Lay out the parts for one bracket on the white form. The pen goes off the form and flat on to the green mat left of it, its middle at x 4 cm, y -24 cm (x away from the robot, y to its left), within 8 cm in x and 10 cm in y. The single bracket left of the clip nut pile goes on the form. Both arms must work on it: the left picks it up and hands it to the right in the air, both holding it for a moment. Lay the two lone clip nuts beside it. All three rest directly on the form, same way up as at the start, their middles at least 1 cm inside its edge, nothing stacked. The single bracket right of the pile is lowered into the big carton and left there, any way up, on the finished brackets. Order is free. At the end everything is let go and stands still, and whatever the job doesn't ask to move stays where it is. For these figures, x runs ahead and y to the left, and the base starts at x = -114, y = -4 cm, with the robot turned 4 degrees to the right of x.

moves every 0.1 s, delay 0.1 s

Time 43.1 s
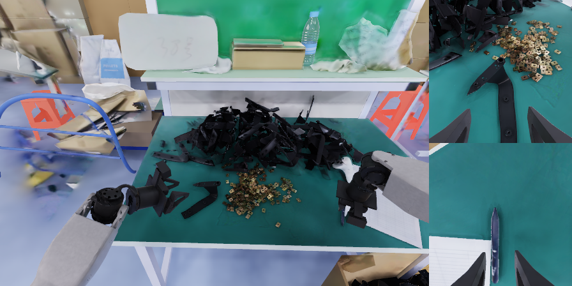C537 R604650354505599509411501545027e655589255 L474628360572541556560505420054e405640230 E500538

hold
R500509493500502500495
R500518487500503500495
R499522487
R500524490
R500517496
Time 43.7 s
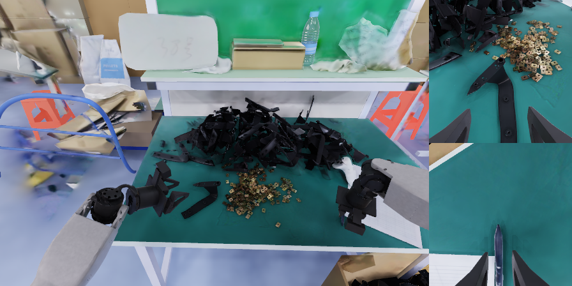C537 R604655351505599509412500548023e656589253 L474628360572541556560505420054e405640230 E500538

R500511498
R500509500
R499508500
R498506500500500500484
R498506499500500500484
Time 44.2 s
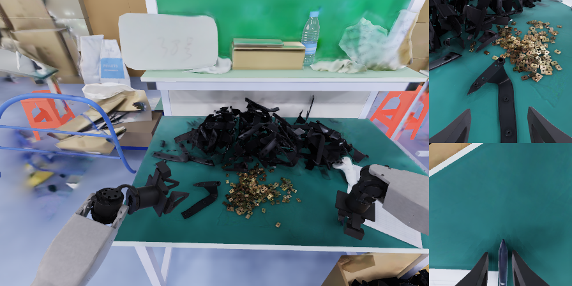C537 R605658350506599509412501548018e656590253 L474628360572541556560505420054e405640230 E500538

R496506498499500501494
R497505498
R498505498
R498505498
R498505498
R498505498
R498505499
R498504499
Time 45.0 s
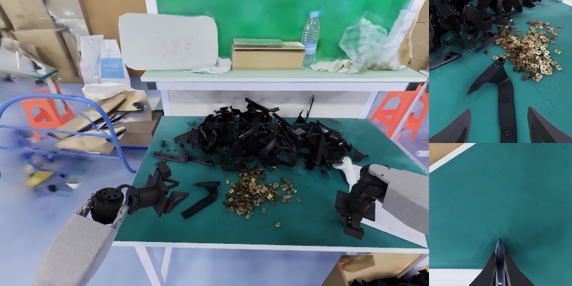C537 R605658351506599509412501548008e656590253 L474628360572541556560505420054e405640230 E500538

R498504498
R498505498
R499505498
R498504498
R498504498
R498504498
R499504498
R499504498
R498504498
R498498498
R498492498
R489491495
R481491493
R472493491
R466495491
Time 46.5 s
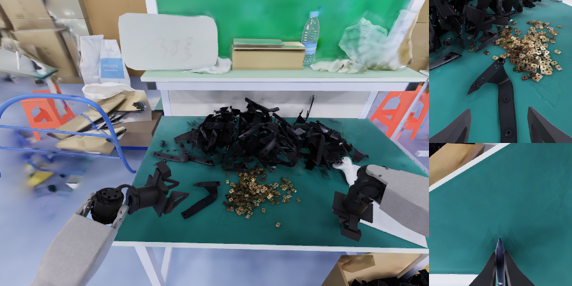C537 R600657348506600508413502549008e655591253 L474628360572541556560505420054e405640230 E500538

R464496490
R465496490
R468497491
R472498491
R483501495
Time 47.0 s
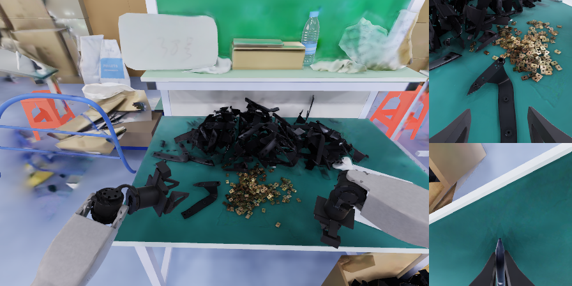C537 R584657343505600508413501548008e652594257 L474628360572541556560505420054e405640230 E500538

R493504499
R500502501501500499521
R502499501501500499521
R502498501500500499514
R502498500
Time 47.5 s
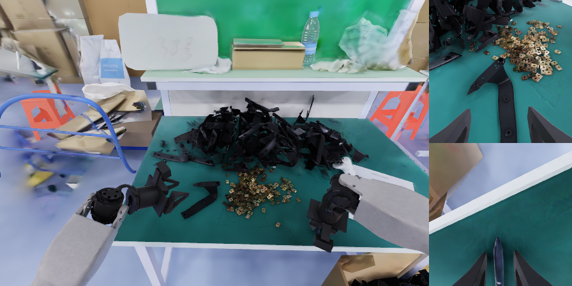C537 R580658342505600508412500547026e650596258 L474628360572541556560505420054e405640230 E500538

R502498500e502495501
R503498500
R502499500
R501498501
hold
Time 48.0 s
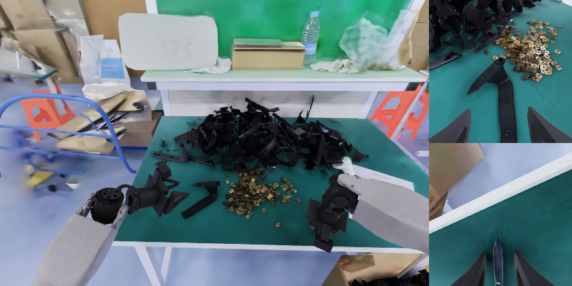C537 R580658342506599508412501547027e650596258 L474628360572541556560505420054e405640230 E500538

hold
hold
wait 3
R497489500
R495478501500501501500
R470472507499506502500
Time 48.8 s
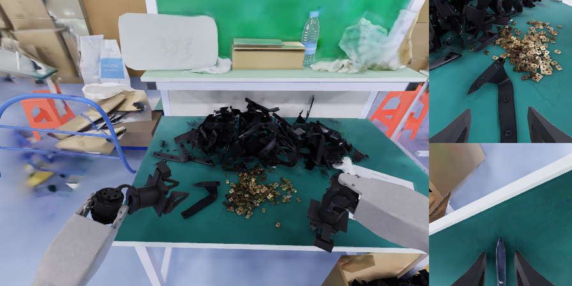C537 R580657341506600507412502548027e649596260 L474628360572541556560505420054e405640230 E500538

R448470513498511503500
R427483516497511505500
R422497515496511506500e455511548
R443508510496508504500e467503537
R464510509498505502500e478499524
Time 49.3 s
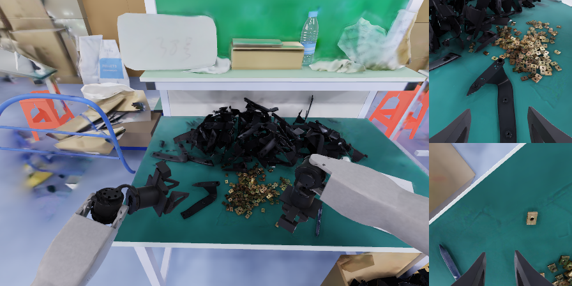C537 R554652345502600499424502565027e637599274 L474628360572541556560505420054e405640230 E500538

R485500509
R498497506
R500498502
hold
hold
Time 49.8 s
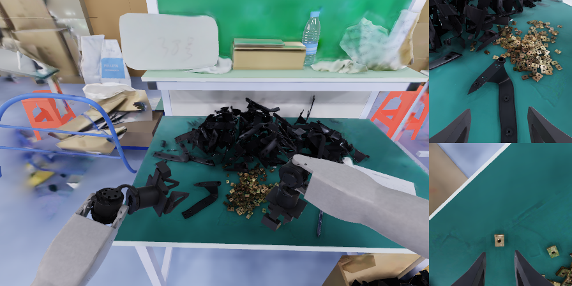C537 R550652347500600499425501566027e633599278 L474628360572541556560505420054e405640230 E500538

R500505499500499500500
R499510498500498500500
R499512498
R500514497e503492503
R500513497e503489504
R502505501
R502503504
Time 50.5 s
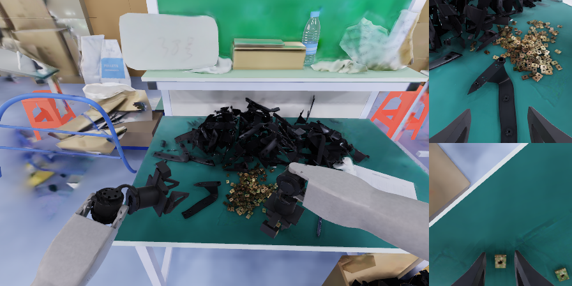C537 R550658347500600499423501564027e634598279 L474628360572541556560505420054e405640230 E500538

R501506501
R500504499500500500486
R500503498500500500486e501495502
R499502498500500500493e501494503
R498503500
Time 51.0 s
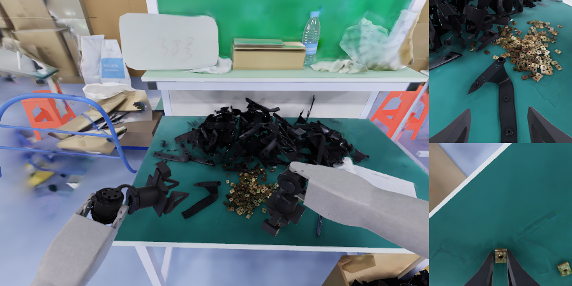C537 R550658347501600500424501565013e634597279 L474628360572541556560505420054e405640230 E500538

R499502499
R500502499
R500502499
R500502499
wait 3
R499501499500500500495
R500501499500499500495
R499501500
hold
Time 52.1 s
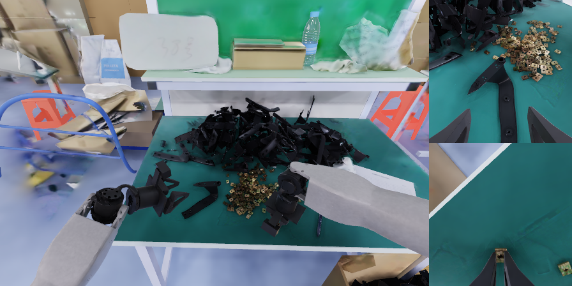C537 R550658347500600500424501565008e634596280 L474628360572541556560505420054e405640230 E500538

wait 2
R500492500
R500484500
R500478501
R500474502
R501481503e504485506
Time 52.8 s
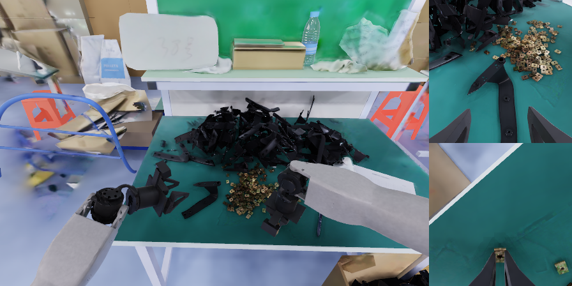C537 R550656346500600499423501564008e635595280 L474628360572541556560505420054e405640230 E500538

R502488504e503488505
R503491504
R501492503
R501494502
R501494502
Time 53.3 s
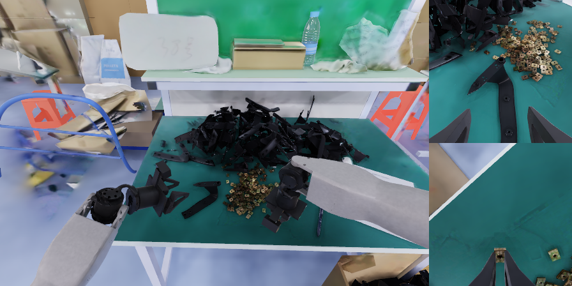C537 R550653347500600500424501564008e635592281 L474628360572541556560505420054e405640230 E500538

R501495501
R501497500
hold
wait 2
R510496502
R520493503
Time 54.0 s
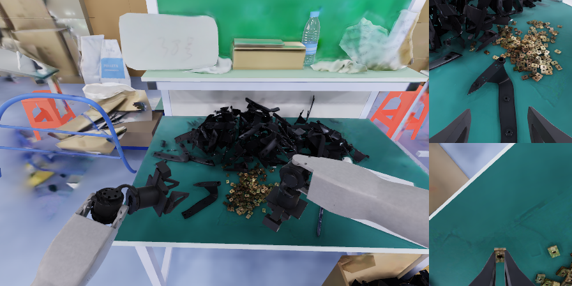C537 R550652347500600500424501564008e637591280 L474628360572541556560505420054e405640230 E500538

R546494507500499499500
R565496510
R577499511500500499500
R580500511500500500500e532478470
R577501510500499500500
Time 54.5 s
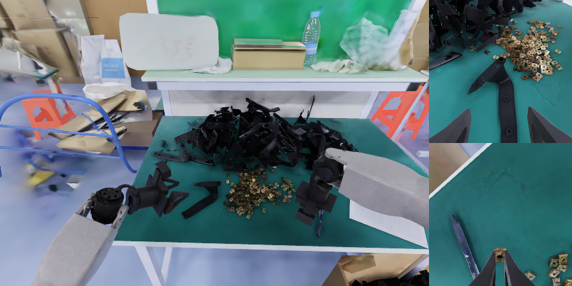C537 R579649351500600500421500561008e648584270 L474628360572541556560505420054e405640230 E500538

R577500510
R576503510500499499500
R576505509
R569508508500500500500
R564511508500499499500
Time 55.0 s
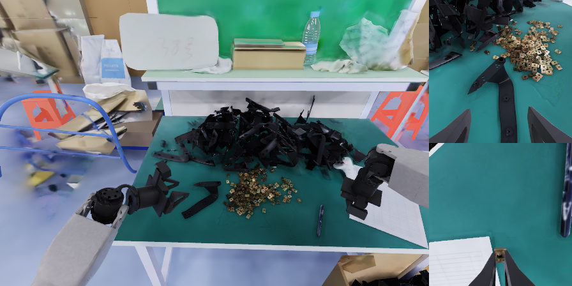C537 R612651356500600499419500559008e657578260 L474628360572541556560505420054e405640230 E500538

R540514504
R520517500
R502515499e498509499
R497513498e497509500
R496510498499500501511
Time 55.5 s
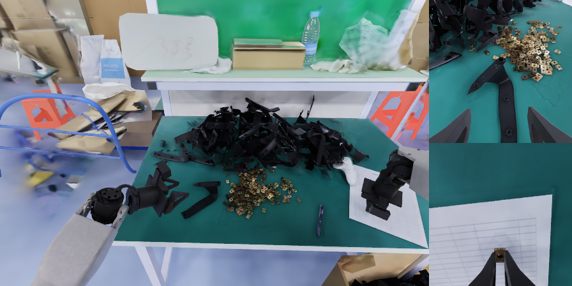C537 R628655358501600500419501559008e659577256 L474628360572541556560505420054e405640230 E500538

R499505498499500501511
R500502499499500500508
R499502499
R499502500
R499502500
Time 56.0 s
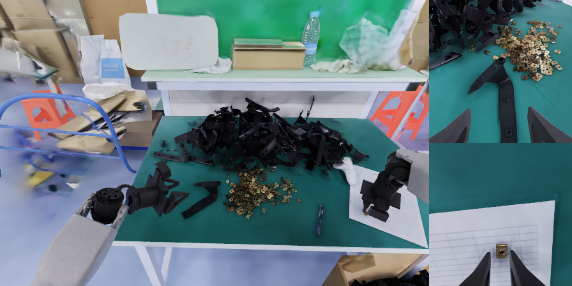C537 R627657357501600500419501558018e659579256 L474628360572541556560505420054e405640230 E500538

R499502500
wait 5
R495491500
R491482500500498500500
R468476503501495501506
R447475506501493501506
R432481507501491501500 L501509499498500502500
R424488507501489501500 L502518499496500505500
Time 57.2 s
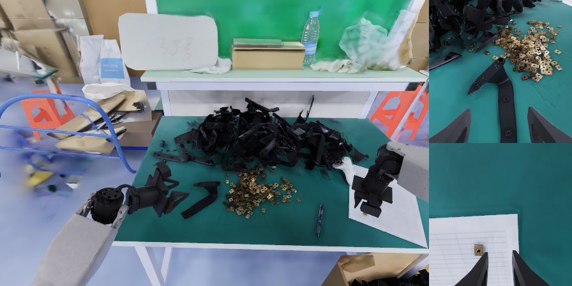C537 R611649358502600499414502552023e655579262 L475629359572542556559505420054e405640230 E500538

R425493506501489501500 L503529498494500507500
R427496505501490501500 L502533500494499508500
R428498504501490501500 L501528500495499508500
R428499504500489500500 L502522500495500506500e493495505
R427500505500489500500 L499510501498500503500
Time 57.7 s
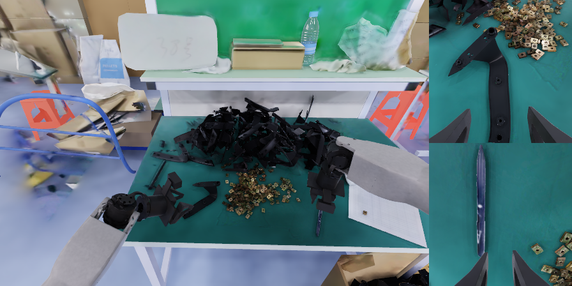C537 R579648360501600499407501537023e645584275 L477643358566555551559504419054e404639231 E500538

R426501506501490501500 L496501503
R431504505501491501500 L497498502
R437506504500491500500
R454507503500494500500
R469506503501496500500
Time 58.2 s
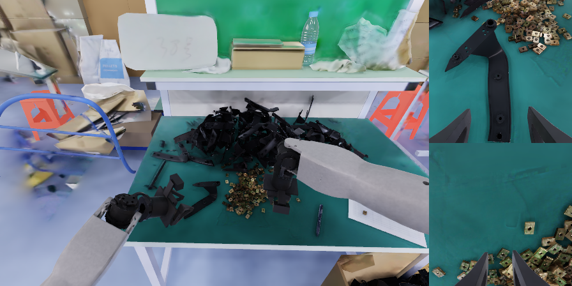C537 R546651362500600499402501521023e628590289 L477644358565557551559505419054e403638232 E500538

R488503501e493494508
R500502502e501491504
R503496504
R503494505
R502496502
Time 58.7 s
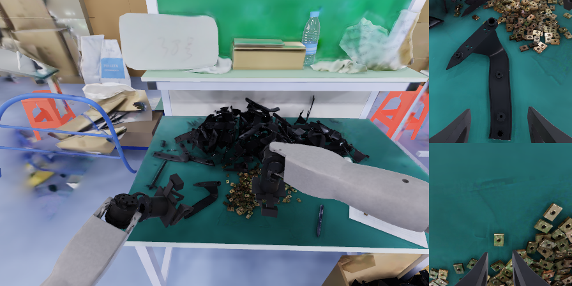C537 R540652362501600500402501518023e623589293 L476645358565557551559505419054e403638232 E500538

R502499501
R502499501
hold
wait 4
R499504496500502500500 L504506503
R499509493500505500500 L508513507
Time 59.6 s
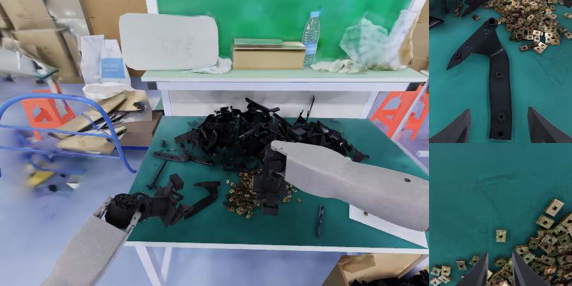C537 R541652362501600500402501519023e623589293 L476645359565557551559505419054e403638232 E500538

R499512494499503500500 L512521510
R499515494 L517525511
R499513497e500498501 L514519508
R500511499e500496502 L509512506
R501507500 L505507503
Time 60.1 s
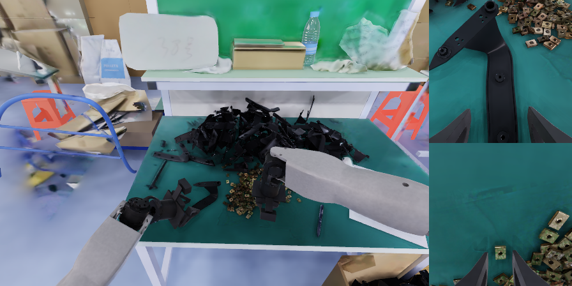C537 R541657360501600499403501523023e624590292 L481654363565557550559504419054e408640234 E500538

R500504502 L502507502
R500505500 L501508500
R500503500 L501507499
R499502499500500500491 L502505499500499500470
R498501499500500500491 L502503499500499500470
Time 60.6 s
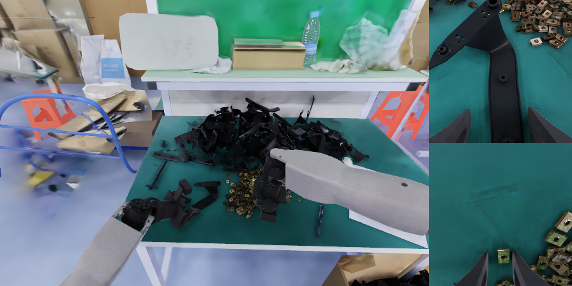C537 R542658361501600499403501523021e624590292 L481656364565556552559505420048e409641235 E500538

R499501499500500500494 L503502498499500500483e499499500
L502503498
R499501499 L501502498
L501503498
L501502498
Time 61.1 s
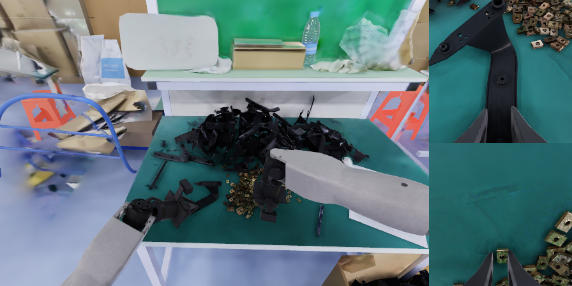C537 R542658361501600499403501523014e624590292 L482656365564556552560505420023e409641235 E500538

R499501500500500500495 L501501499
R499501499500500500495
hold
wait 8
R500492500 L500492499
R500483500 L500482499
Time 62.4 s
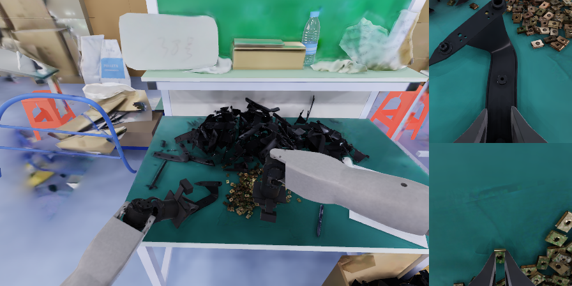C537 R542658361501600500403501524008e624589292 L482656364564556552560505420023e409641235 E500538

R502477502 L500477500
R504475504e505482505 L498473504
R505480506e505484504 L497480505
R507486507 L496486506503500500500
R506494504 L496492505
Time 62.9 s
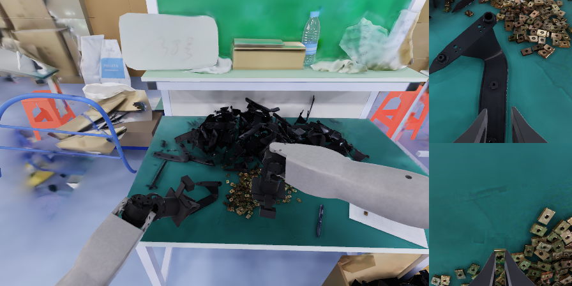C537 R540652360500600499403500523008e624586294 L483651362565558550559504419023e408640236 E500538

R505497502 L496492505
R505497502 L497492505
R505496502 L497493505
R504497502 L498495503
R503498502 L498496502
R502498501 L498497502
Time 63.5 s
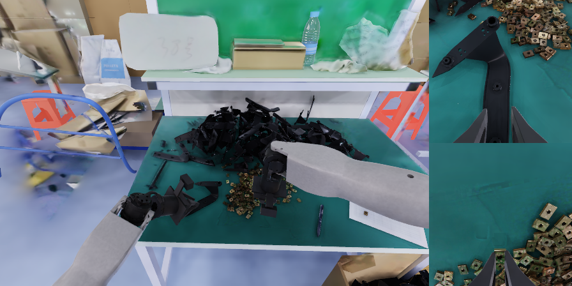C537 R540652360500600499403501523008e625585293 L482650363565557551559504419023e407640236 E500538

R501498501 L500499501
hold
hold
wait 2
L494495495500499500529
L487490489500499500529
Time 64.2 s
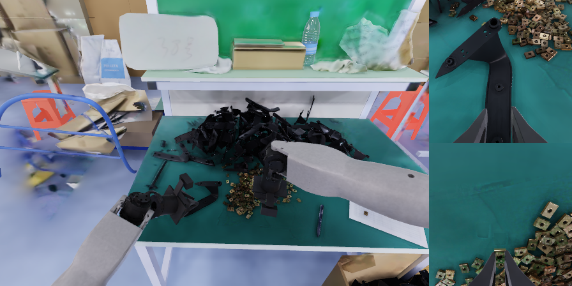C537 R541651361501600499403501523008e625585293 L482648363565557551559505420036e406639236 E500538

L484488487500500500516
L485494486
L492498491
L499501495
L500502498
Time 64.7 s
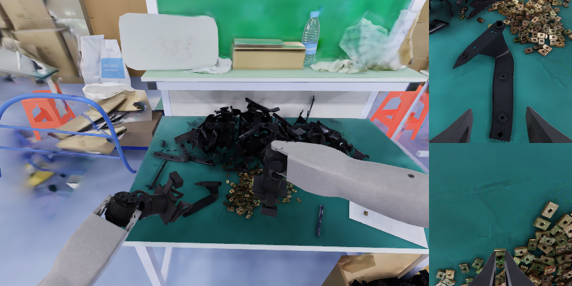C537 R541651361501600499403501523008e625585293 L476643360564556552560506420051e402637233 E500538

L501501498
L501502498
L501502498
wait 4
L504507503500502500500
L508514506500503500500
L511522510500505500500
L513522514501506500500
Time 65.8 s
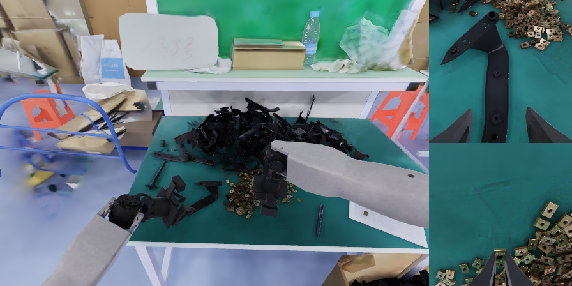C537 R541651361501600499403501523008e625585293 L478649359566557549557504418051e403638233 E500538

L509515513501503500500
L506509509
L504506505
L501507503
L499507503
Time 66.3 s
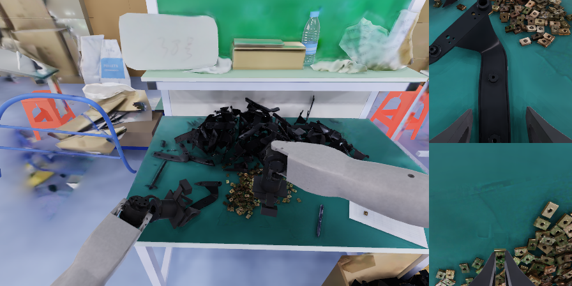C537 R541651361501600499403501523008e625585293 L482656363569557546553504415051e406639237 E500538

L499506502
L500504502501500501473
L501502501501500501473
L501502500500500500486
L501502500500500500494
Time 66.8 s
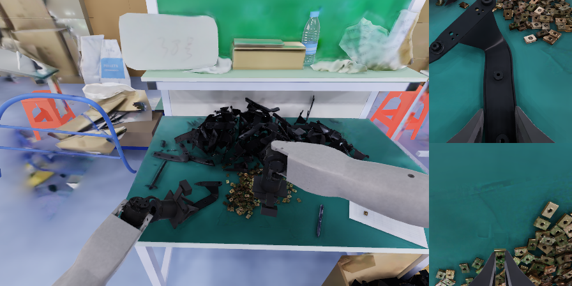C537 R541651361501600499403501523008e625585293 L482657364568556547554506416030e406639237 E500538

L501501501500500500494
L501500501500500500494
L500491500500500500504
L500483500
L500478500
L500475502
L497482503
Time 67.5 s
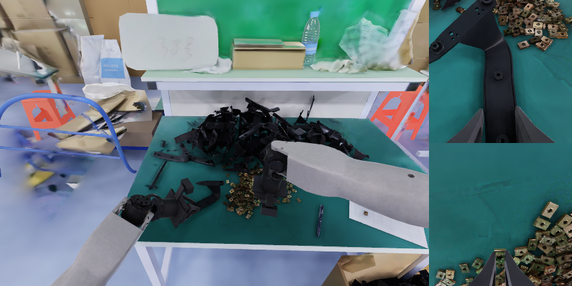C537 R541651361501600499403501523008e625585293 L483652363568557546553504415030e406638237 E500538

L497490503
L498497501
L499498500
L498498500
L498498501
L499498501
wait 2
R510497500500503500500 L501488500
R519495501500505500500 L504477499
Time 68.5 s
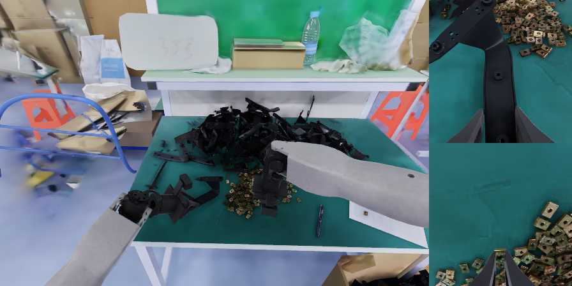C537 R541651361501600500403501524008e627585292 L482650363568557546554504416030e405637240 E500538

R544495503500511500500 L530478495500515496500
R563496505500517500500 L552488490499529493500
R547499504500512499500 L537496497499520495500
R550501503500512499500 L537495499499519494500
R526502500500507501500 L528493499500515495500
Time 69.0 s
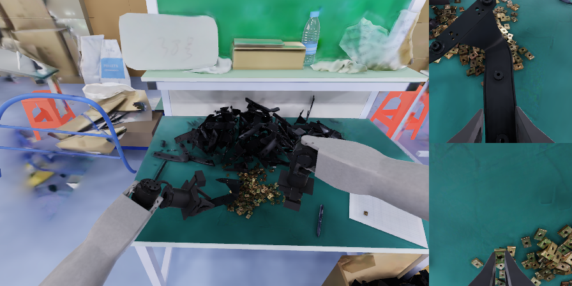C537 R563649363502600500409502542008e637582285 L498645359582553522527499404030e407635250 E500538

R539502499500511501500 L541498496499519495500
R530501501500508500500 L530494498501515495500
R545501502500512500500 L541498497499519495500
R531502502500508500500 L531493498500515495500
R544502502500511500500 L543496497499519494500
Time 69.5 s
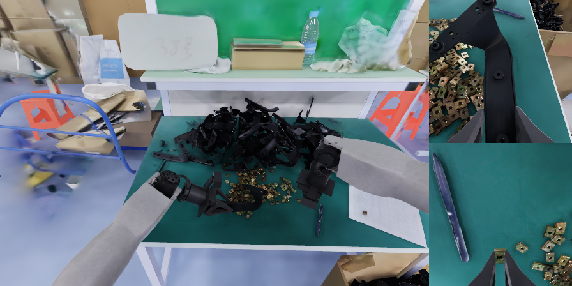C537 R579649363501600500417501555008e644580278 L514645354589546493495495400030e416633262 E500538

R531502501499508500500 L532493497500515495500
R544503502499512500500 L542498497499519495500
R559503503500516500500 L554494492499527492500
R572505503500520500500 L550498495499523493500
R579506503500521499500 L544492496500518494500e540484532
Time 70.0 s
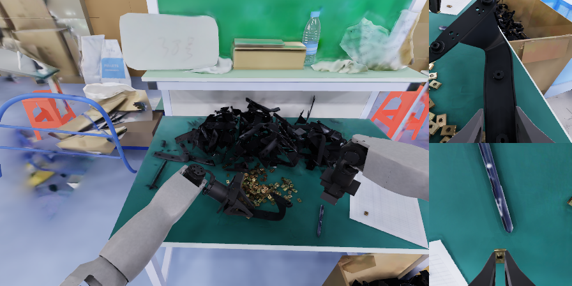C537 R600650365500600500430500571008e651578270 L531647350584536461460493408030e431630276 E500538

R571510502500518499500 L525492499500508497500e516486520
R560514502500516500500 L505495504
R537516500499510500500 L494497507
R517516499499505500500 L496501503
R500512500 Le491492506
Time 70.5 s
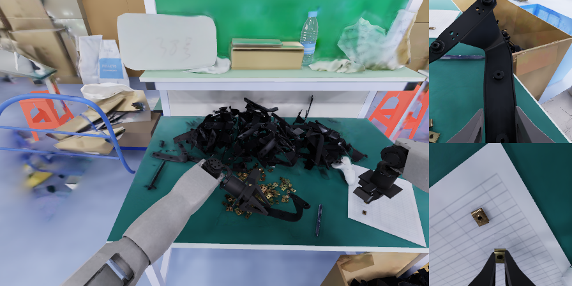C537 R632654366502600499452501588008e656576263 L540643350581533451450495414030e440626284 E500538

R495510500 Le490491507
R496506500500499501511 L497501501
R498504500500499500511 L497495505
R499503500500500500507
R498503499 L502502497
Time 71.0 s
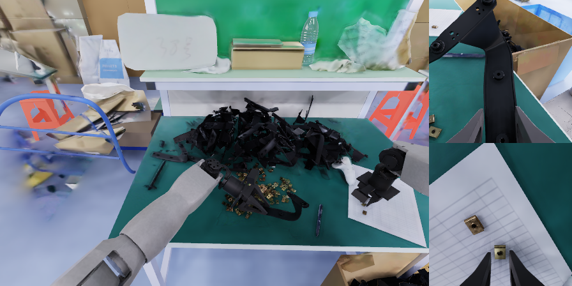C537 R631657366501600500452500588018e655577263 L540644350581533452450495413030e438624285 E500538

R499503499 L502501498
R499502499
hold
hold
hold
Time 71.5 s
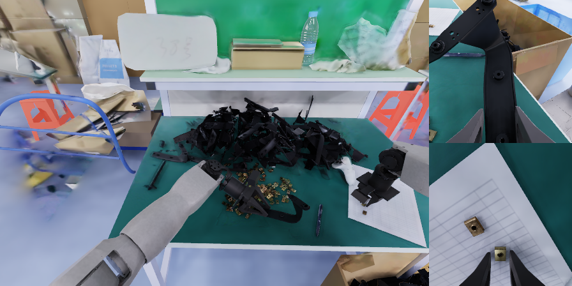C537 R631657366501600500452500588018e656577263 L540644349581533451450495414030e437624285 E500538

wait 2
R498489500
R497478500501499501500
R488455497504496505518
R482435496507495509518
R472433492511491514510
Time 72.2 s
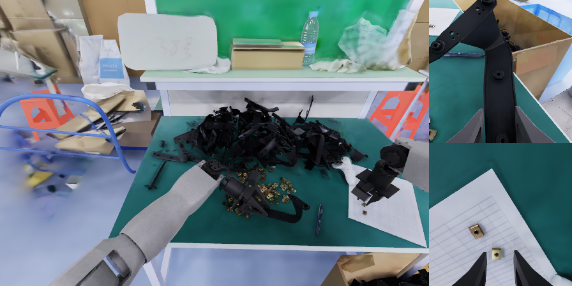C537 R625648364495600501449496586030e658575260 L540644349581533451450495414030e437624285 E500538

R462443487514488518500
R451460479515485522500
R447474474515484523500
R445483473515484524500
R444486473515484524500e507504475
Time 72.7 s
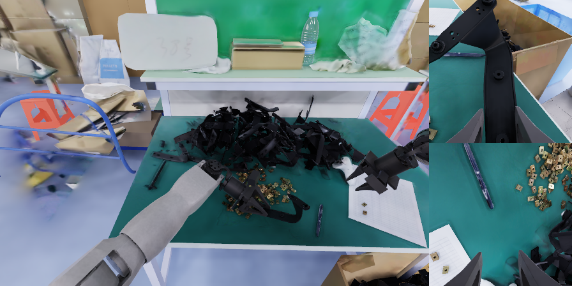C537 R599624358455587522440452564035e665568247 L540644349581533451450495414030e437624285 E500538

R446494474514484523500e504509481
R440497474517482525500
R452508475512485520500
R466514478506489513500
R487509491502496505500
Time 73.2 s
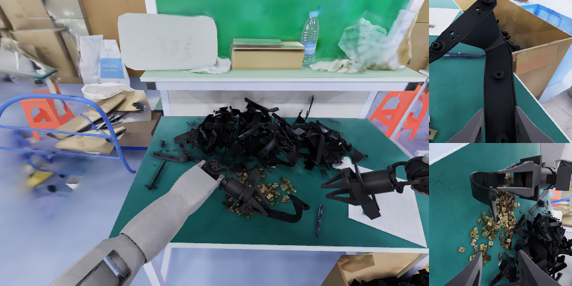C537 R573622347421556523452419533035e667571240 L540644349581533451450495414030e437624285 E500538

R498503499
R501496503
R501497502
R501497502
R502497502
R501498501
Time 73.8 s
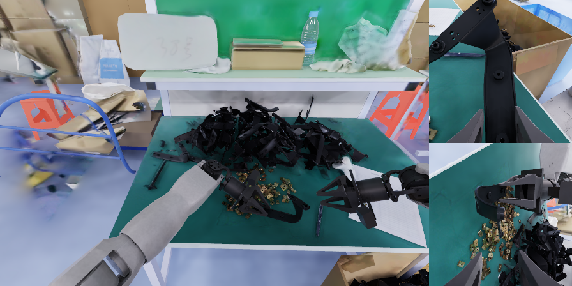C537 R572623346420556523452418532035e666572240 L540644349581533451450495414030e437624285 E500538

hold
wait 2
R493505502
R485512504
R478516504
R474518504
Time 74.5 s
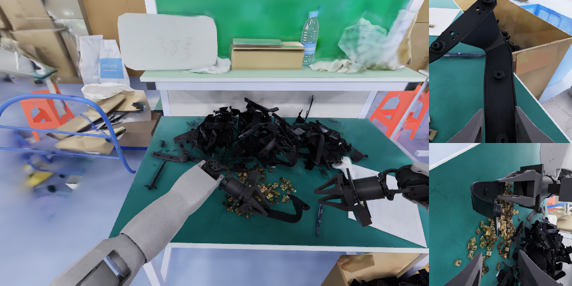C537 R569625349421556524452418531035e665574242 L540644349581533451450495414030e437624285 E500538

R478518502
R483515502
R491508501
R497504500
R500503499500500500466
